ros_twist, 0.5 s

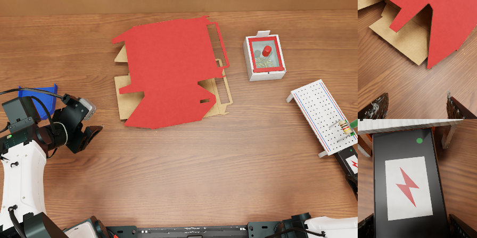R 150 -481 40, 61 19 -77, 26 -97 -3, 57. L 297 261 143, 50 -50 -71, -70 -72 1, 53. Camera 29 36 910, 33 -1 -94, -3 -100 0

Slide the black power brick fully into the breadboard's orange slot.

right_twist: {linear: {x: 0.003, y: 0.009, z: -0.002}, angular: {x: 0.00, y: 0.01, z: -0.02}}
right_gripper: {position: 0.017}
left_twist: {linear: {x: 0.000, y: 0.000, z: 0.000}, angular: {x: 0.00, y: 0.00, z: 0.00}}
left_gripper: {position: 0.053}
